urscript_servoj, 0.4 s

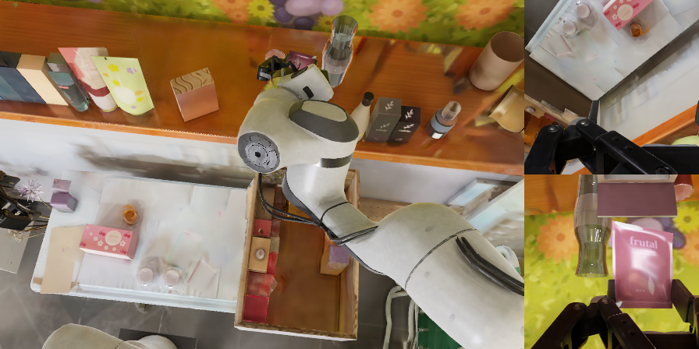R joints 59 1 -23 -112 -69 138 90, 626 24 590, 85 -15 -50, 17 99 0, 55. L joints -15 -58 47 -138 22 99 59, 289 533 519, 22 -22 -95, 71 71 0, 87. Camera 68 37 1350, 37 4 -93, 12 -99 0
servoj([1.0366, 0.0214, -0.4027, -1.9467, -1.2101, 2.4053, 1.5667]) # right
rq_move(96) # right
servoj([-0.2569, -1.0098, 0.8154, -2.4128, 0.3777, 1.7330, 1.0353]) # left
rq_move(0) # left

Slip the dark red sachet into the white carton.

servoj([1.0312, 0.0327, -0.3984, -2.0202, -1.2918, 2.4344, 1.6859]) # right
rq_move(212) # right
rq_move(2) # left
